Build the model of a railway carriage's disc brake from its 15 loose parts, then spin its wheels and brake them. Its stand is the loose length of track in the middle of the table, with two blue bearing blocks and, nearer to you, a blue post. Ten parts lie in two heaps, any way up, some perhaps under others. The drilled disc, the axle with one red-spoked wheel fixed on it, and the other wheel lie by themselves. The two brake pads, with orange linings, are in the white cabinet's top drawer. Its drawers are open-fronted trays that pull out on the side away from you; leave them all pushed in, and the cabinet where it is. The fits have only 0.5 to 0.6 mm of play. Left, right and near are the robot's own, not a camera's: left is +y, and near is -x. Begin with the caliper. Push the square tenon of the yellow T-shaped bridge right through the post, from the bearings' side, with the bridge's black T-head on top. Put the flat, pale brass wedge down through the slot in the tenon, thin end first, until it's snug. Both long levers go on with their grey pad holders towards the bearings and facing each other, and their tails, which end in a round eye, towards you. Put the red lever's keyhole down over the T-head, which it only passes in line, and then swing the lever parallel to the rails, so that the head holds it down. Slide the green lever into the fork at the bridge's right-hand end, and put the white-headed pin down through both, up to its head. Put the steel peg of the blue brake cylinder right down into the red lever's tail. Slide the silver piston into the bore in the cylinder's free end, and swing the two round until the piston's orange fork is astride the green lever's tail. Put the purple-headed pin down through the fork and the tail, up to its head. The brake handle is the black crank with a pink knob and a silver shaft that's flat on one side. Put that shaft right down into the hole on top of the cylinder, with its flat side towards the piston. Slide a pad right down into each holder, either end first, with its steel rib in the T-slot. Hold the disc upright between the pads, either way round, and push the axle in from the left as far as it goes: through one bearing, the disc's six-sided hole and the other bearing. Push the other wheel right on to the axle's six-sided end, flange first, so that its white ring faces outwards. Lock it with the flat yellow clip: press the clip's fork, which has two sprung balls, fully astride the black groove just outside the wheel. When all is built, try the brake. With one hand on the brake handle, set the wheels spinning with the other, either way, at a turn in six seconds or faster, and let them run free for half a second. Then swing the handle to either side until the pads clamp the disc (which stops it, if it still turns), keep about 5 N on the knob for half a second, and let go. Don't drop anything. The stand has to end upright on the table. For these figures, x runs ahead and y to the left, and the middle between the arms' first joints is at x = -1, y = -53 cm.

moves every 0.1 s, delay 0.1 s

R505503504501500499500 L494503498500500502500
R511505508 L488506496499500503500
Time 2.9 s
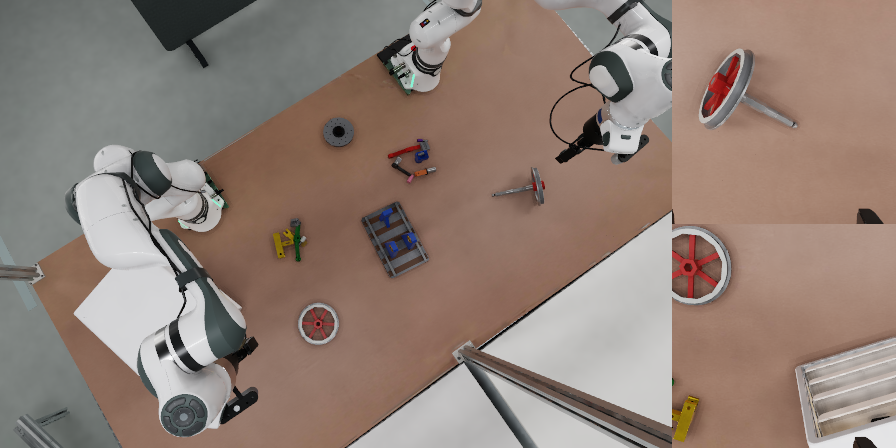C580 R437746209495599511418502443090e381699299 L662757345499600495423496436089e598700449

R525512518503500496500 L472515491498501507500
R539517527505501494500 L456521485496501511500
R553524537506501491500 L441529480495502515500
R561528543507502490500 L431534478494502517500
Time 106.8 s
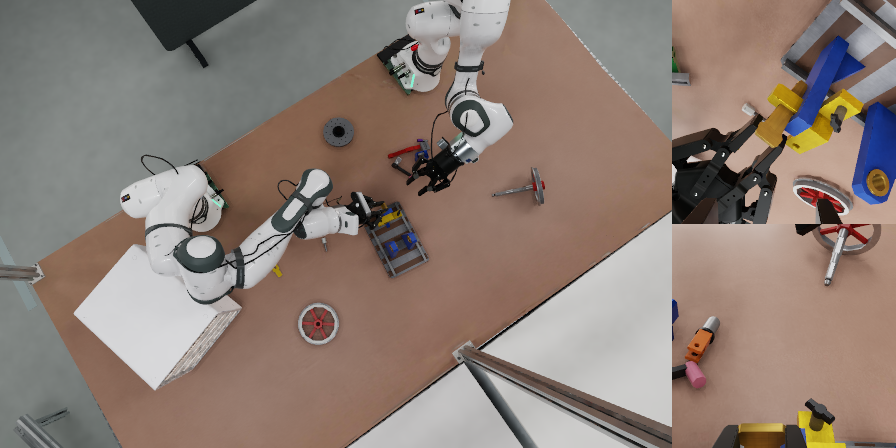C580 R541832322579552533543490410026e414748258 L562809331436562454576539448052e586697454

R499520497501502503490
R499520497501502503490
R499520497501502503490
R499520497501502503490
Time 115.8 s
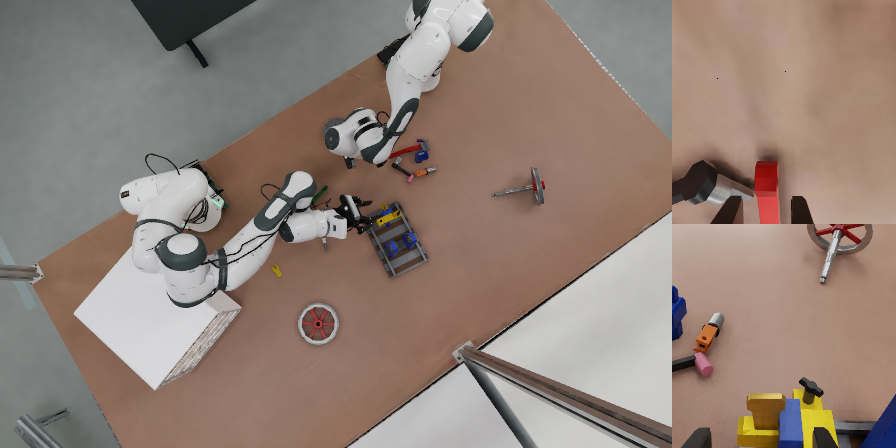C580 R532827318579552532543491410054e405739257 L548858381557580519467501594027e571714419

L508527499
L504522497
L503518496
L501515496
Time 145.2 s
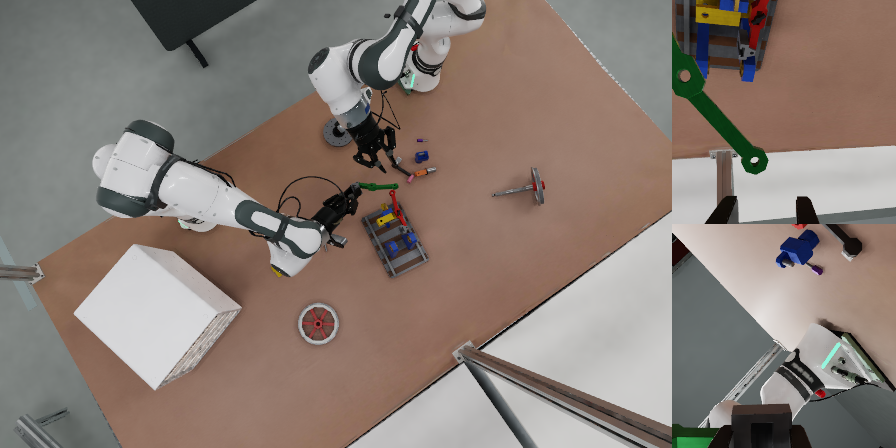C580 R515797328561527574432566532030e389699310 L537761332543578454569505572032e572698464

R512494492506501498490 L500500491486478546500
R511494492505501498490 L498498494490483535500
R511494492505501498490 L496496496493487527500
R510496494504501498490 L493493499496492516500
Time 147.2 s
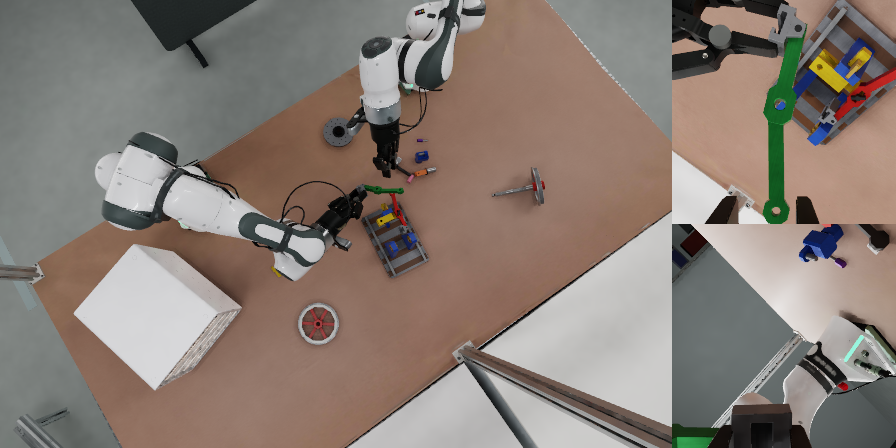C580 R518795326563523574434566536030e391701304 L537761330518584449544539581032e573697474

R498502501 L499502499
R498502501 L499501499
L499501498
L499501499
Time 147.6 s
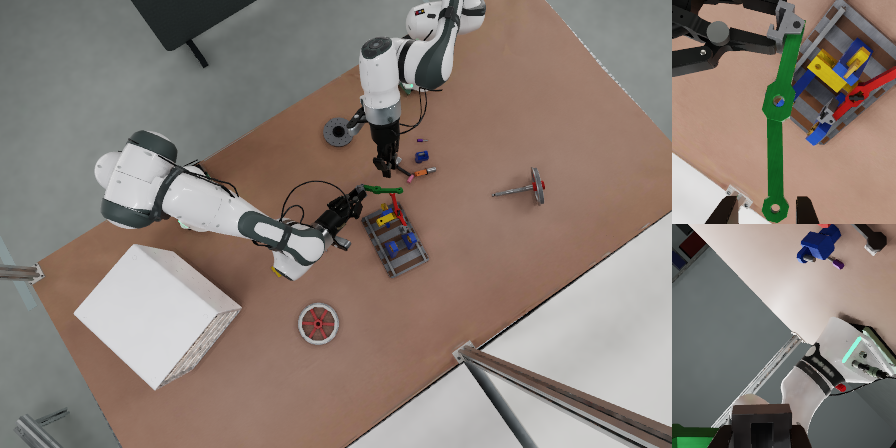C580 R518795326563523574434566535030e391700305 L537761330518584450544539581032e573697474

hold
hold
hold
hold
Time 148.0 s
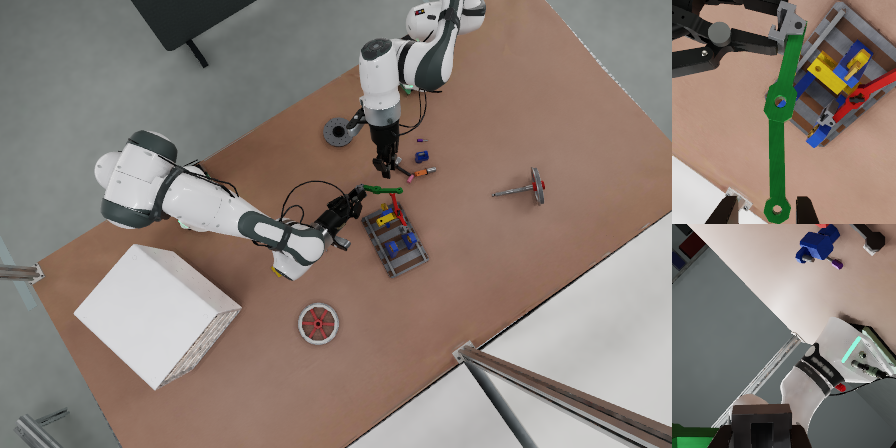C580 R518795326563523574434566536030e391700305 L536762330518585450544539581032e573697473

hold
L501502498
L502506497
L503513493
L505520489498500500500
L507527484497500501500
L510532480496500501500
L512531480495499500500
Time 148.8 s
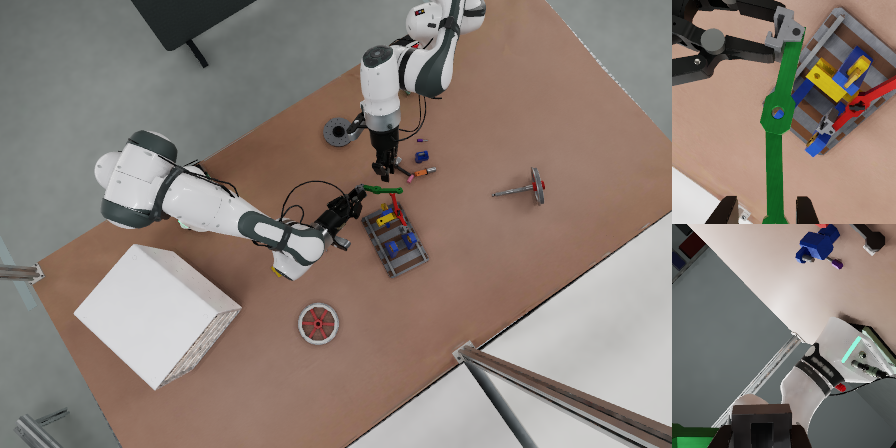C580 R518795326563523574434566536030e391700305 L537769326516585451544539581032e574697469

L511529482495498500500
L508522485496498500500
L506517488496499500500
L504511491496499499500
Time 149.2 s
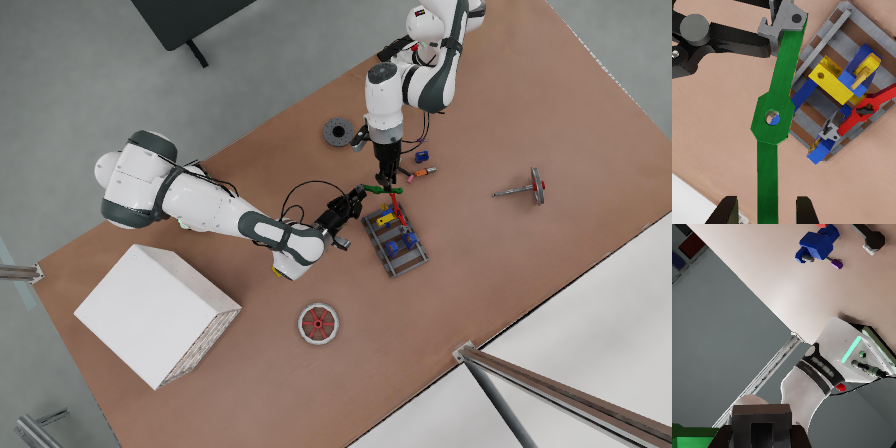C580 R518795326563523574434566536030e391700305 L539776322515585450543539581032e575697464

L504507493496499499500
L503504496496499499500
L503502497496499499500
L503501497496499499500
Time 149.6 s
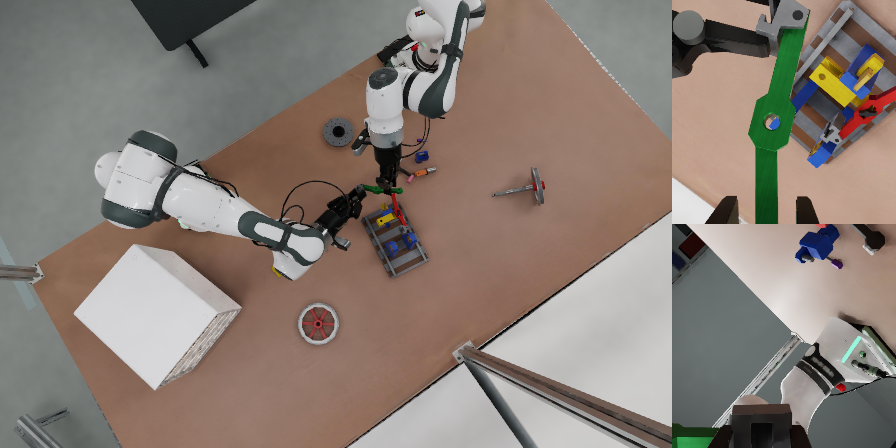C580 R518795326563523574434566536030e391700305 L539777322516585450543540581032e575697463

L503501497496499499500
L503501497496499499500
L503502499497499499500
L502502500
L502501501
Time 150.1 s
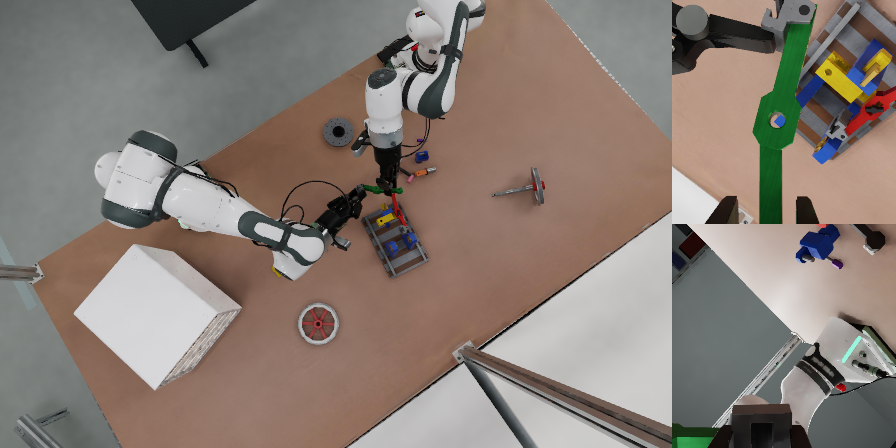C580 R518795326563523574434566536030e391700305 L539777321516584448543541580032e575697463

L502499501
L501498501
L501498501
L501498501
L501498501500500500467
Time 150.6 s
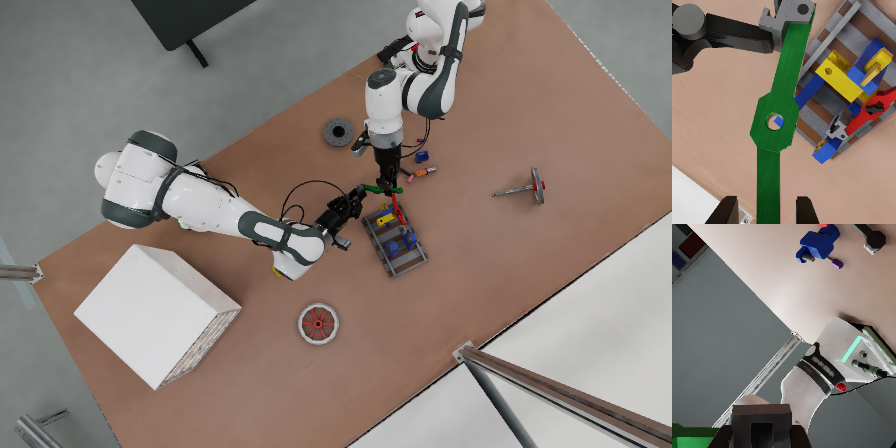C580 R518795326563523574434566536030e391700305 L540778321517584448543541580032e575697463

L501498501500500500467
L501498501500500500469
L501498501500500500486
L501498501500500500489
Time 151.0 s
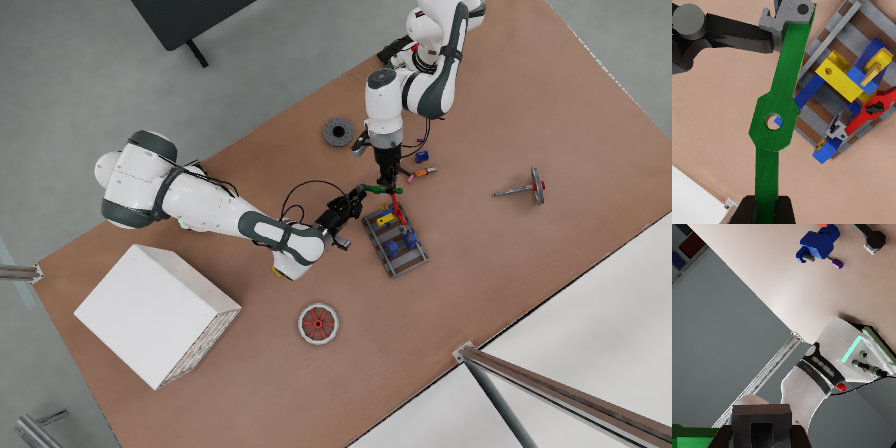C580 R518795326563523574434566536030e391700305 L540778321517584448543541580012e575697463

L501498501500500500489
L501498501500500500489
L501498501
L501498501
L500499501
L500499501
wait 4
R499501500501500500522
R499501500500500500522
R500500500500500500522
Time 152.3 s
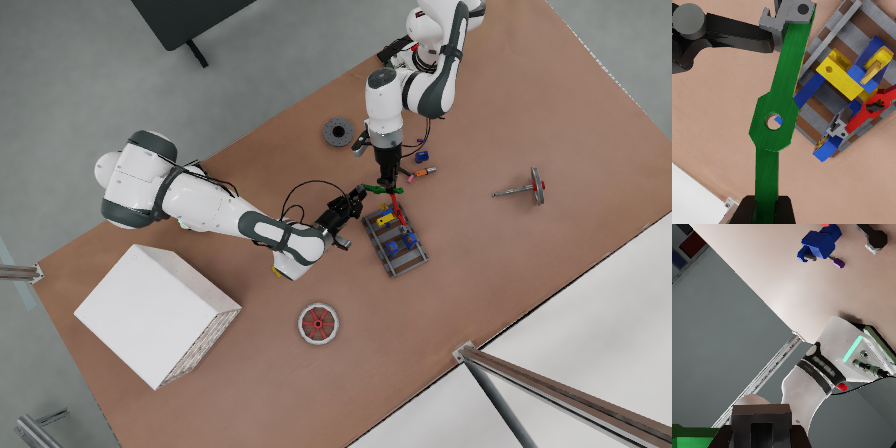C580 R518795326563523574434566536045e391700305 L540777321517583447543542580012e575697463

R500500500500500500513
R499500499 L499502502
R497499497 L499503502
R493497492 L499503501
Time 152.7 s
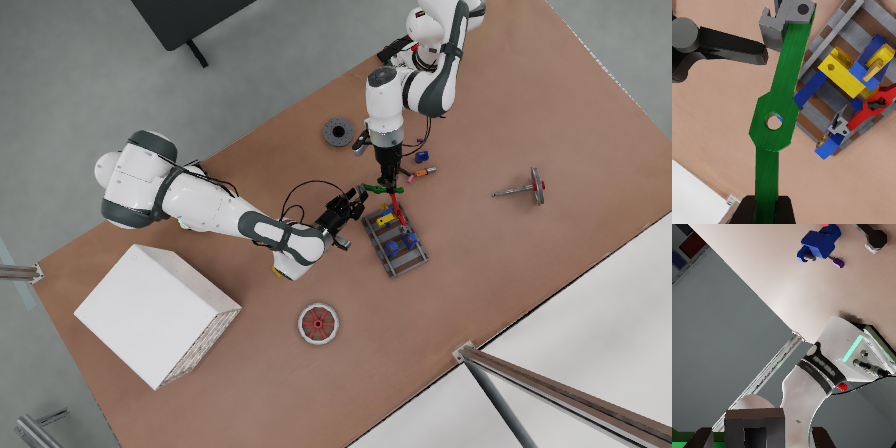C580 R518795326563523574434566536052e391700305 L540777321517583447543542580012e575697463

R489496488 L499502501
R481494481 L498501500500496502490
R474492475 L497500499500492505490
R464488465501501506500 L495497498499481512490
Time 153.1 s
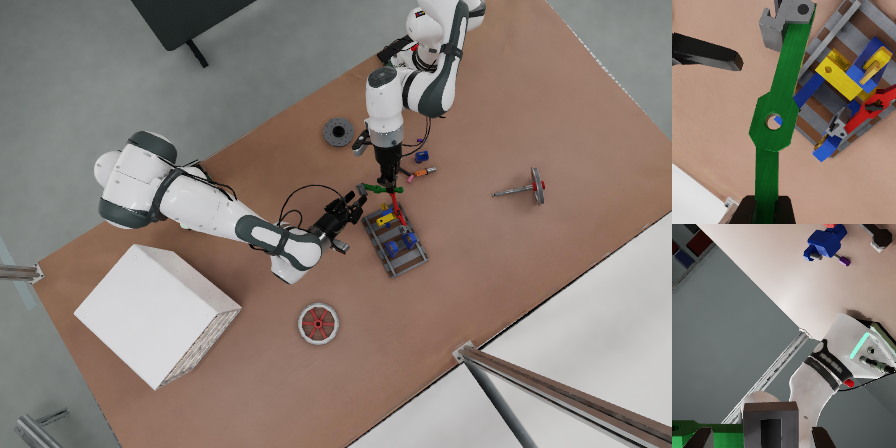C580 R516793321564520574435566539052e390700306 L540777321517584448541542581012e575697463

R458484458503503511500 L491494496499471517490
R453478450508507519500 L486490493498459524490
R450473446512510526500 L481488490498450529490
R452473446517514531500 L478489487498444531490
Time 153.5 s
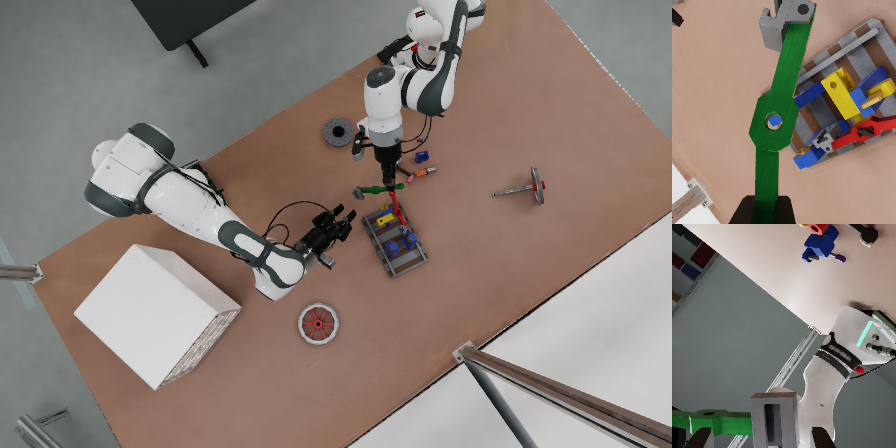C580 R505787306566521572430550550052e385698313 L539775323518586452501549587012e574697462

R455475447520516534500 L478492483498441533490
R469494457521517533500 L478503480499441532490
R481511465521517532500 L478513478499441531490
R501538478521516529500 L479533478499443529490
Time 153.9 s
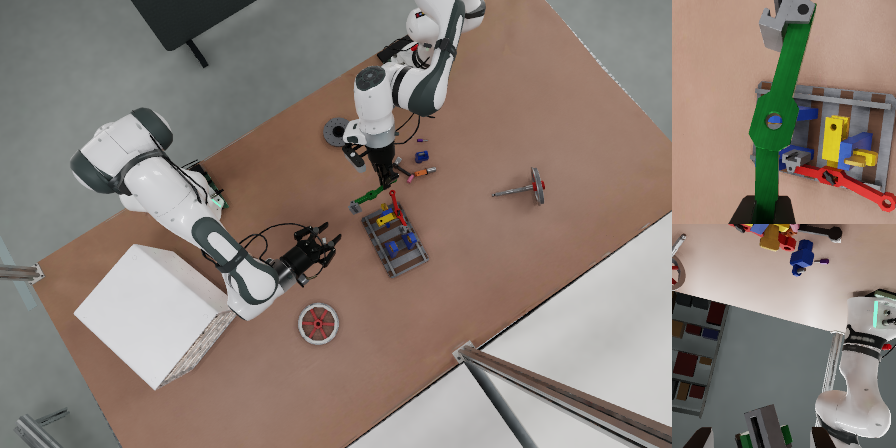C580 R497781290571528564431511571052e382697320 L534773323518589459438543566012e575698456

R517560484521516527500 L480549477499445526490
R530575489521515524500 L482567477499447523490
R541581492523515521500 L482578478499448521490
R545575493523515516500 L480585478498449519490
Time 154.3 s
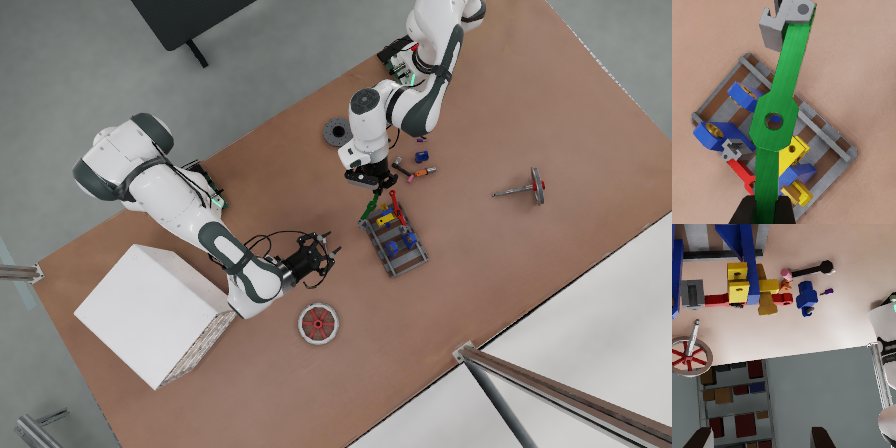C580 R500799286572539557447479582052e385699312 L530789322517593468405523519012e577701444

R547568492523514513500 L479587477497450518490
R541553492519511509500 L480588476497450517490
R534540492514509507500e522527441 L480587476497450516490
R525525493509506504500e516519464 L482577477497455514490
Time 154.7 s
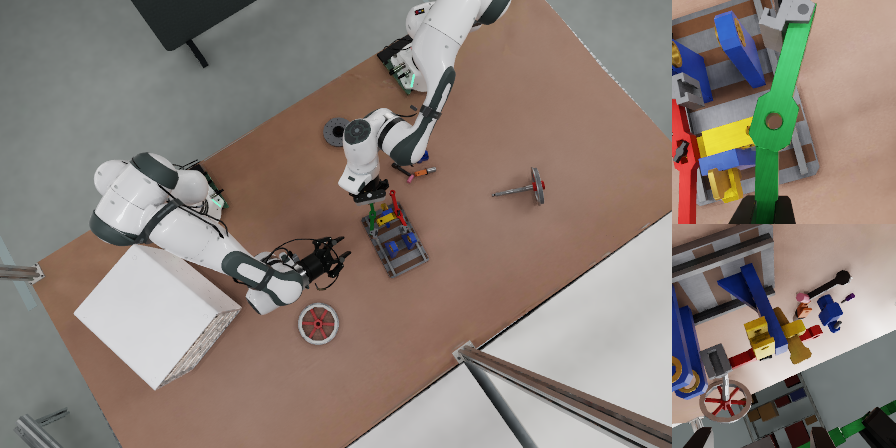C580 R510817285575537555462456581052e390704292 L526818320515596477408506462012e578708427

R517514494504504502500 L483568478497461511490
R511508496 L487553480497472508490
R508506497 L491541481497480505490
R507506498 L495530484497489503490
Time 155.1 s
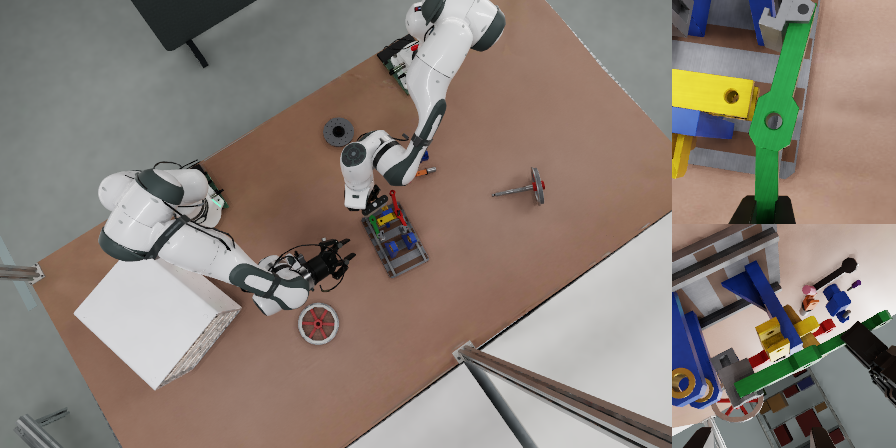C580 R512818285575536555464453581052e392706287 L523833319514597481421499438012e577714418

R506507498 L498524486497494502490
R506506499 L498519487497497501490
R504505499 L498517488497498500490
R503503499 L497514489497498500490
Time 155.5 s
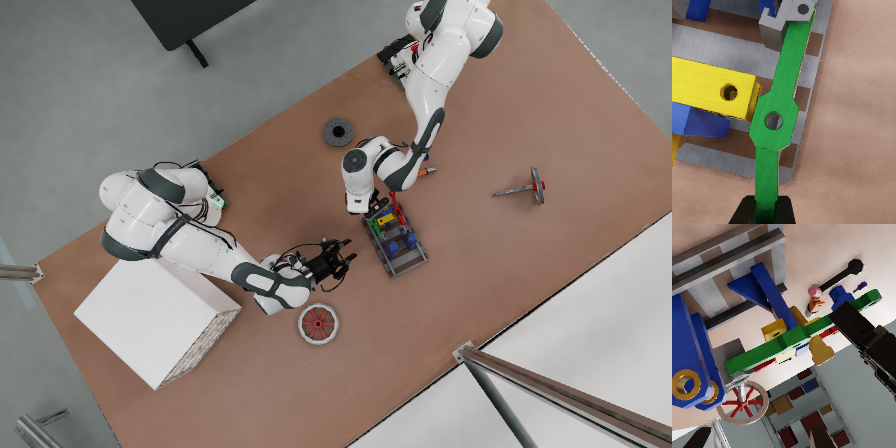C580 R513819284575538554465454582052e392707287 L524837318514597481424499435012e577716415

R501503498 L496512490497498500490
R501502498 L495510490497499501490
L495510490497499501490
L495510490497499501490
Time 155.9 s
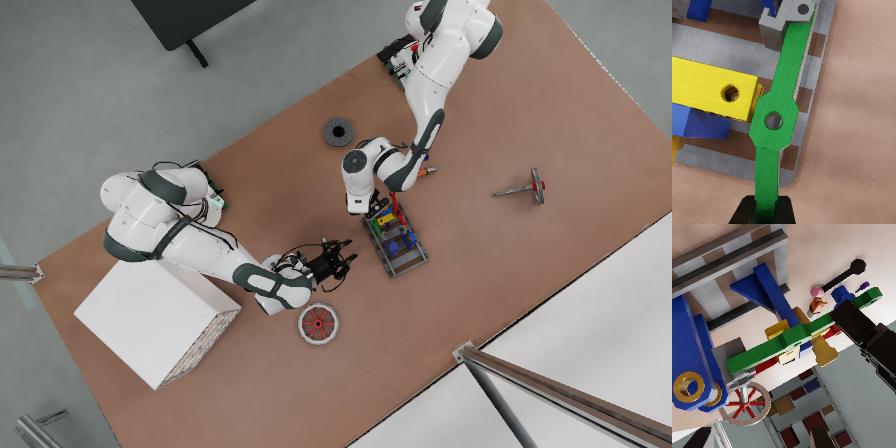C580 R513820284576537554465453581052e393707286 L524837318514597481424498435012e577717415

L496510490497499500490
L496509492
L496507493
L497503494
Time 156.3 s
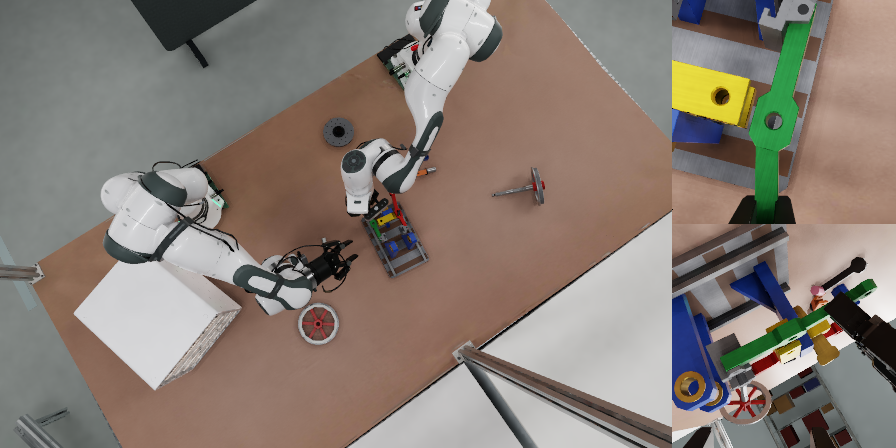C580 R514820284576537554465453581052e393707285 L524840316514597479425497434012e577718413

R498499501 L498500496
R498499501 L498498498
R498499501 L499497501
R498499501 L500498502
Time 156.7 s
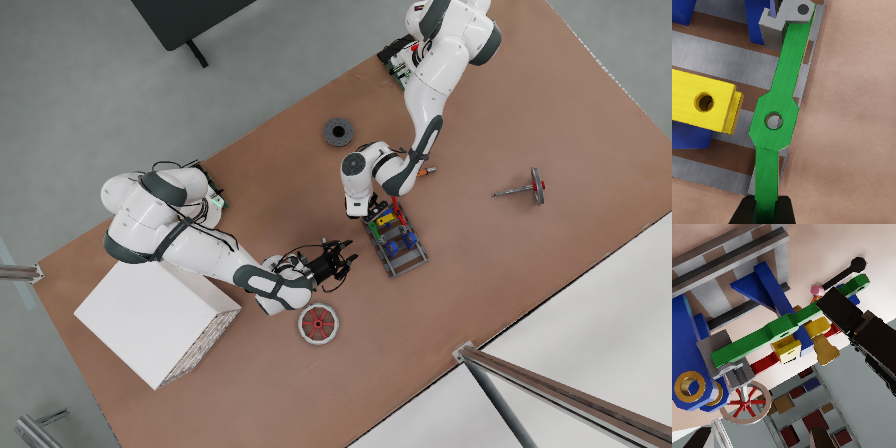C580 R514820284576537554465453581052e393707285 L523840315514597479425496434012e577719412

R498499501 L501498503
R498499501 L502499502
R498499501 L502499502
R498499501 L502499502
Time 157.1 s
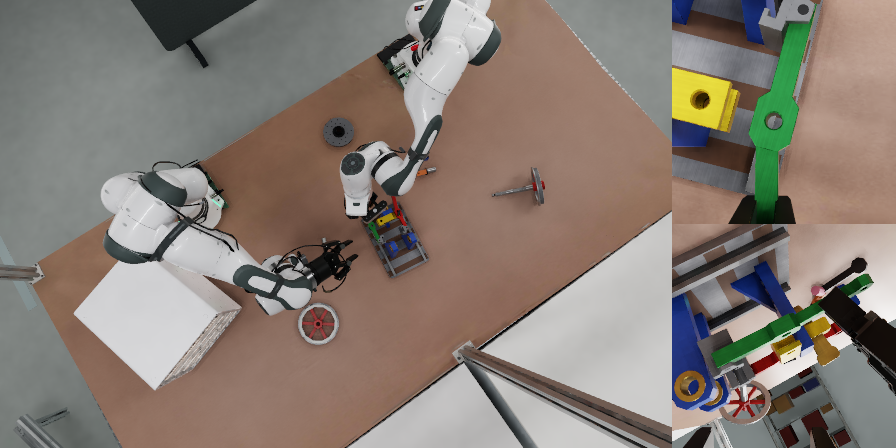C580 R514820284576537554465454581052e393707285 L523840315514597479424496435012e577719412

R498499501 L504499502
R498499501 L505499503499500499490
L507499503
L509499504
L510499505
L510499505
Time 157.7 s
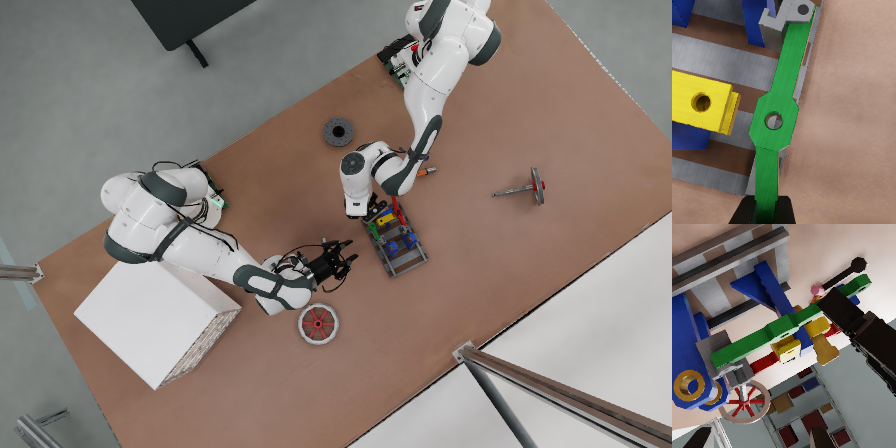C580 R514820284576537554465454581052e393707285 L523840315514597478425496435012e577719412

L509498505
L508498505
L507497505
L507497505
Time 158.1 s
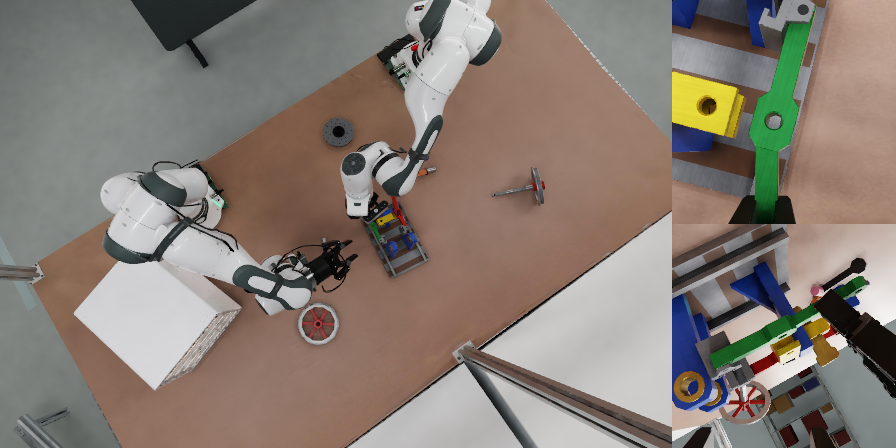C580 R513820284576537554465453581052e393707285 L524840315514597478425497434012e577719412

L507497505
L506497504
L504496503
L502497502
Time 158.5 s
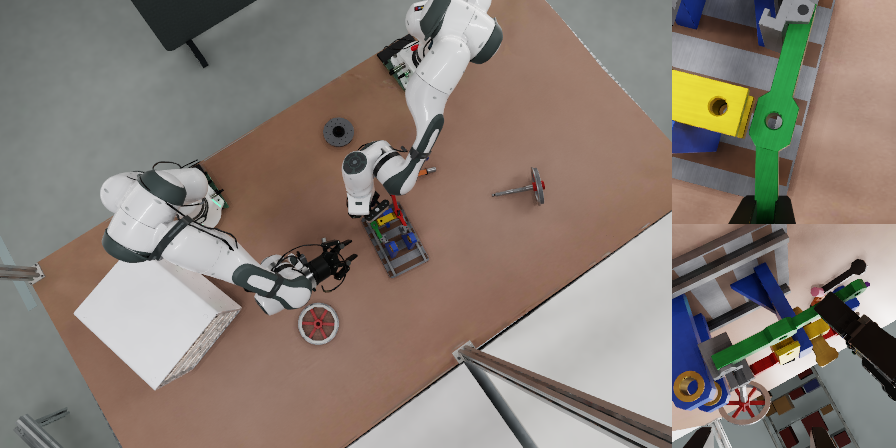C580 R513820284576537554465454582052e393707286 L525840316514597478425496434012e577718413

hold
hold
hold
L499502498
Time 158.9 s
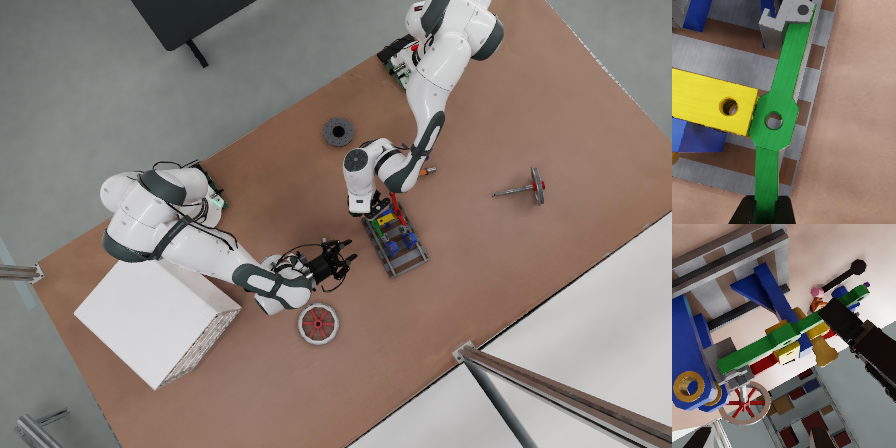C580 R513820284576537554465454582052e393707286 L526839317515596478424496435012e578717414

L499502498
L499501498
L499501499
L498501499
L498501499
L498501499
L498501499
L498501499
L498501499
L498501499
L498501499
L499501499
L499501499
L499501498
L501501499500499500490
L502501500
L504502502499499500490
L506502504
L506502505
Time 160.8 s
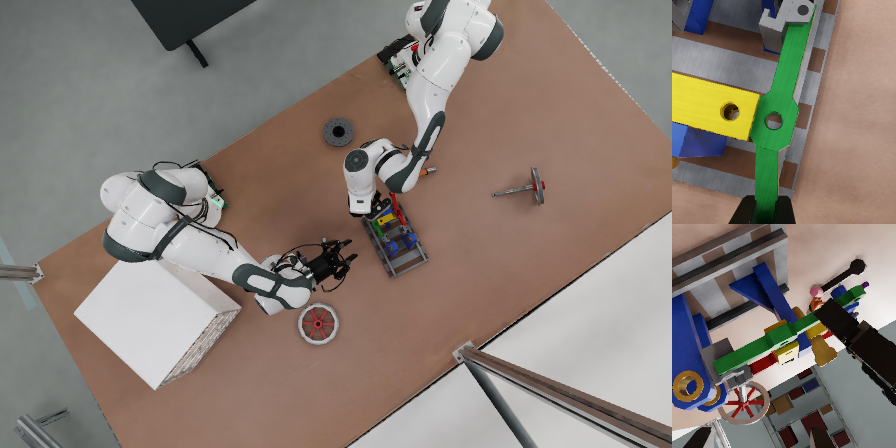C580 R513820284576537554465454581052e393707286 L526839316514596477425496434012e578717414

L509502507
L511501508
L512501508
L514500510
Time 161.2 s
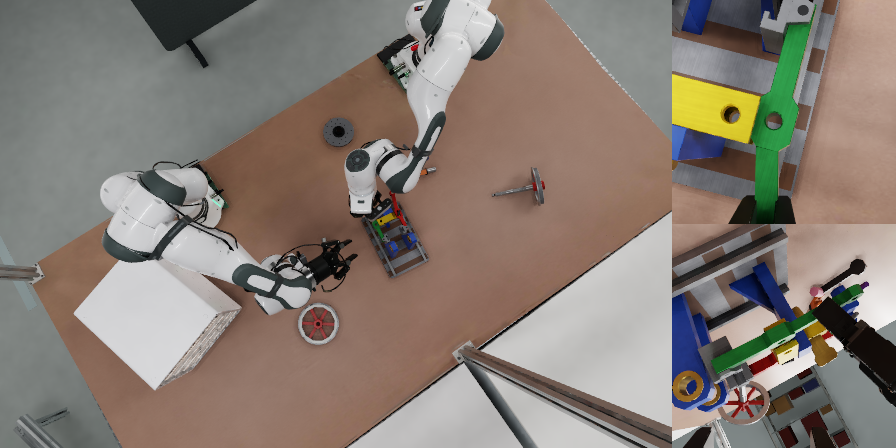C580 R513820284576537554465454581052e393707286 L526840316514596477425495435012e578717414

L516500511
L516499511
L516499511
L516499511
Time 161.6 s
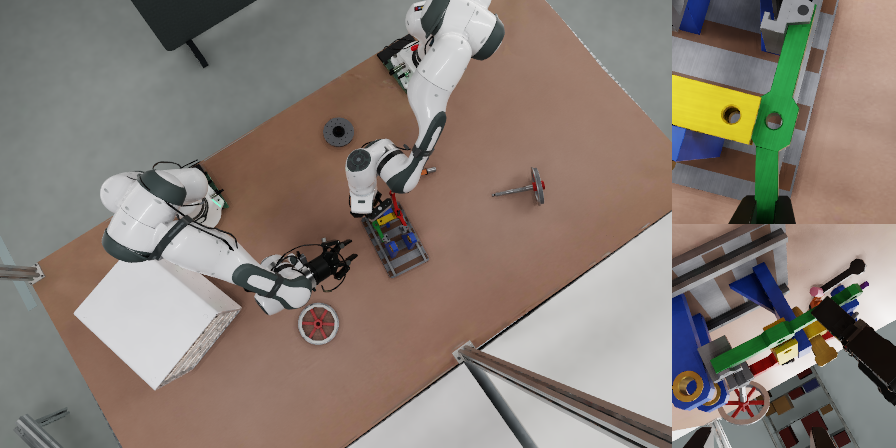C580 R513820284576537554465454581052e393707286 L527840316513596476425494435012e578717415

L516499511
L516499511
L515499511
L511499509
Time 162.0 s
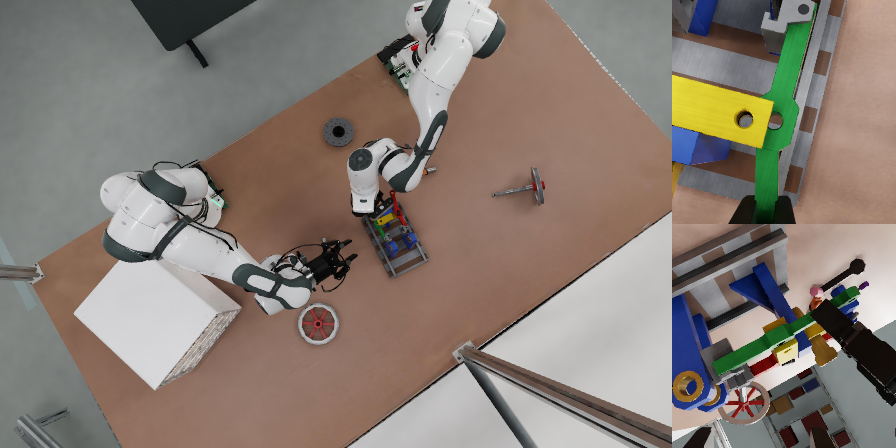C580 R513820284576537554465454581052e393707286 L528840317513596476425494435012e578716415

L509500508501500497490
L508501507501499497490
L500500500500500500490
hold
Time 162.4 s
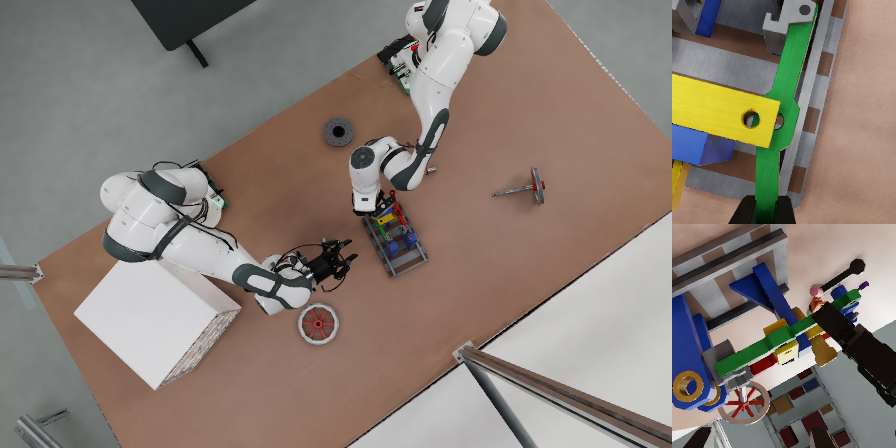C580 R513820284576537554465454581052e393707286 L529840317513596476425494435012e579715416

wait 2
L500500501501499498490
L499500501502499497490
L499501502502498495490
L499501502503497494490
L499501502503497494490
L497501499502498496490
L495500497
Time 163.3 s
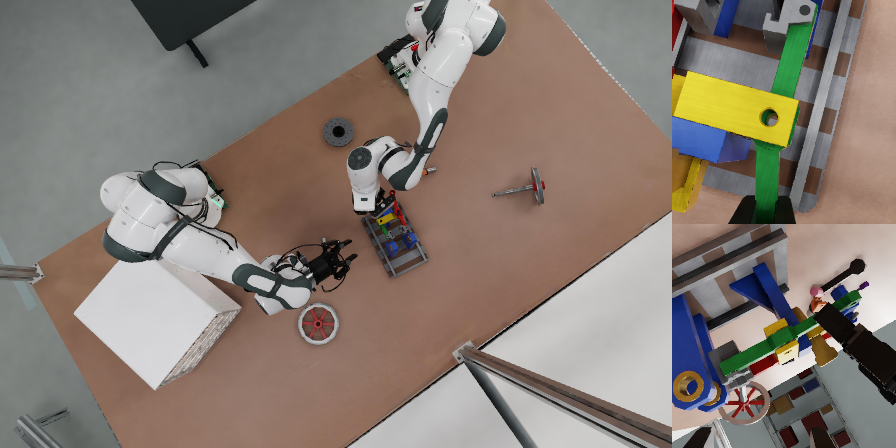C580 R513820284576537554465454581052e393707286 L531840319518596479426499433012e578715416

L496500496
L498500497
L500500499
L501500499
L501500500
hold
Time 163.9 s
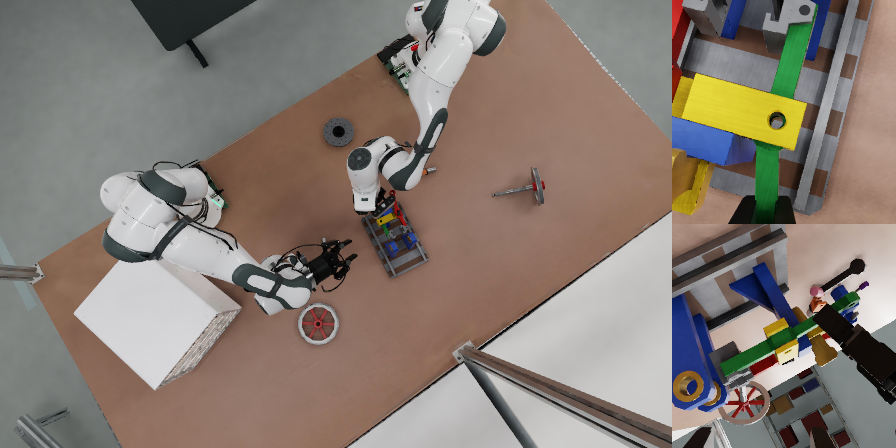C580 R513820284576537554465454581052e393707286 L532840319518596479426499433012e578715416

hold
hold
hold
hold
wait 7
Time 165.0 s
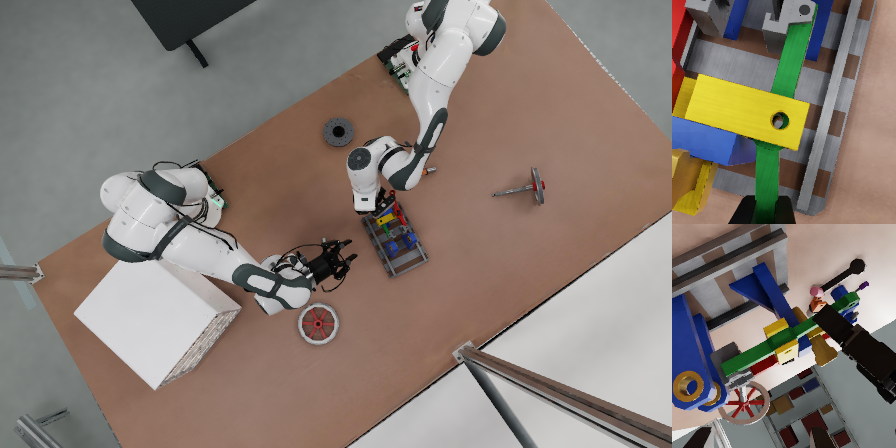C580 R513820284576537554465454581052e393707286 L531840319518596479426500433012e578715416

hold
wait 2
L499499498500498500490
L499499497500496500490
L499499496501497500490
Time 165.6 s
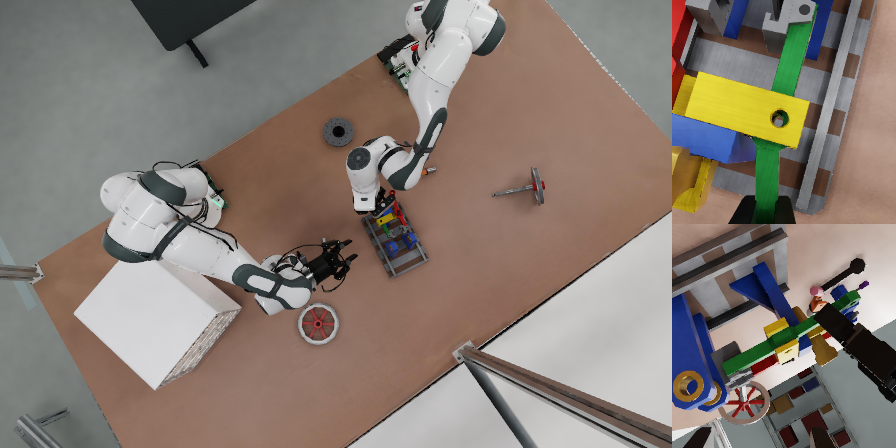C580 R513820284576537554465454581052e393707286 L531840320519596479427499432012e578715416

L499499495
L499499495501502501490
L500500496501505501490
L499500496501504501490
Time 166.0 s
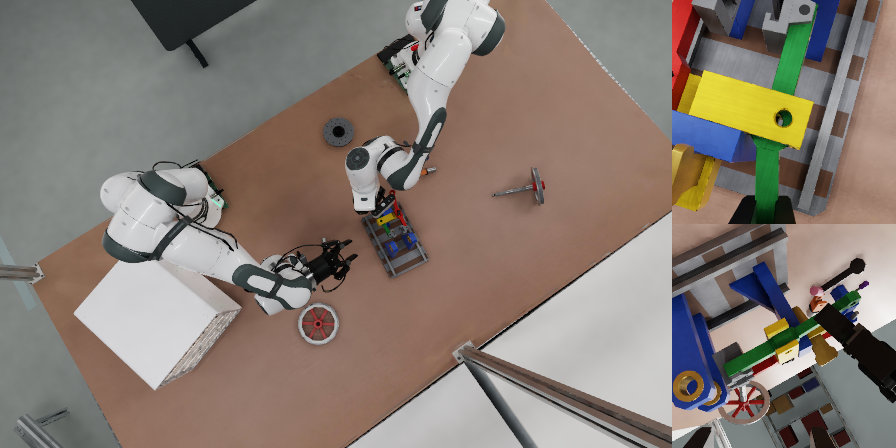C580 R513820284576537554465454581052e393707286 L531840320520596479427500432012e578715416

L499500496501502501490
L499500496
L499500496
L499500496
L499500496
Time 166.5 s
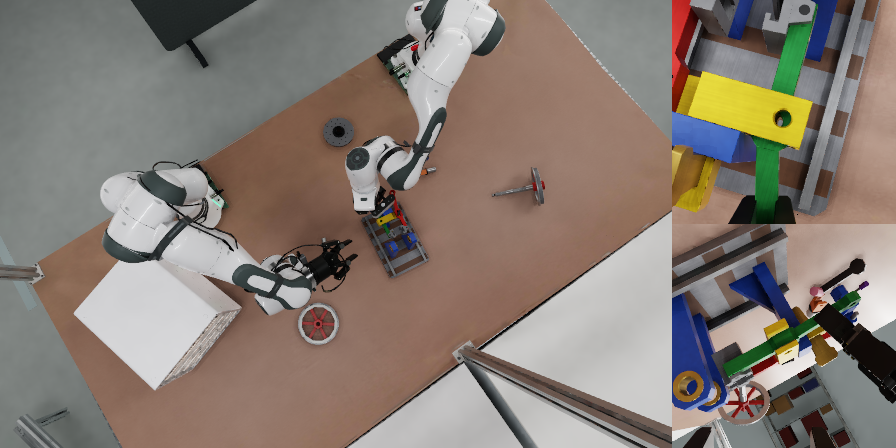C580 R513820284576537554465454581052e393707286 L532840320520596479426500432012e578715416

L498500496
L498500496
L498500496
L497501497
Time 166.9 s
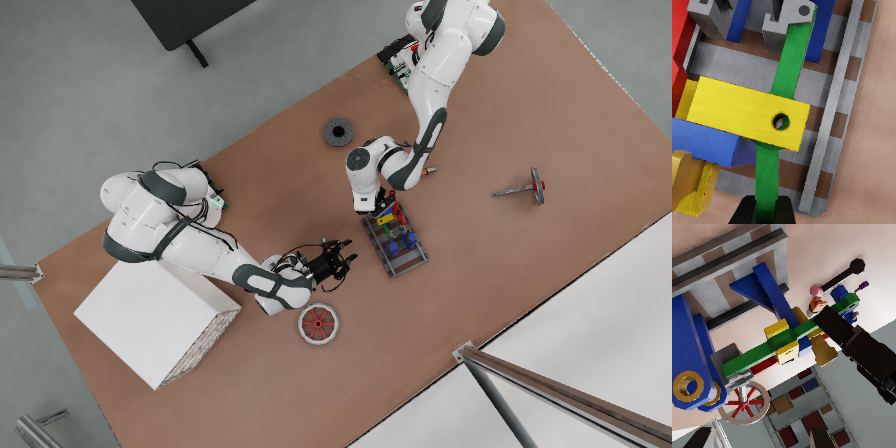C580 R513820284576537554465454581052e393707286 L532840319519596479426500433012e578715416

L497501498
L497501498
L497501499
L498501500
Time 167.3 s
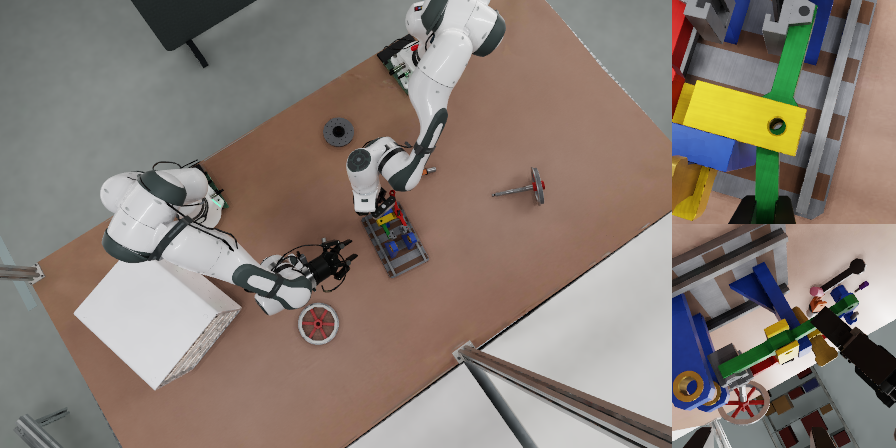C580 R513820284576537554465454581052e393707286 L532840318519596479426500433012e578716416

L498502501
L498502502
L499502503
L499502503
L499502503
L499501503
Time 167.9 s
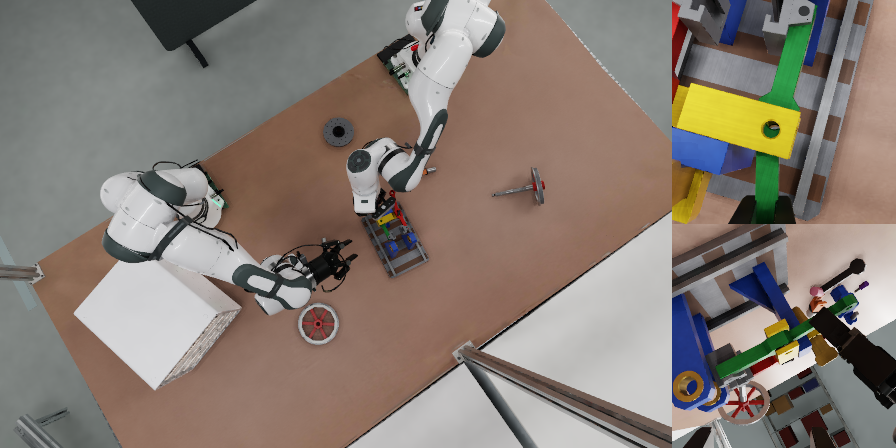C580 R513820284576537554465454581052e393707286 L531840318518596479426500433012e578716416

L500501503
L501501502
L502501502
L502501502
L501500502499498500490
L499500503499496501490
L499499504498497501490
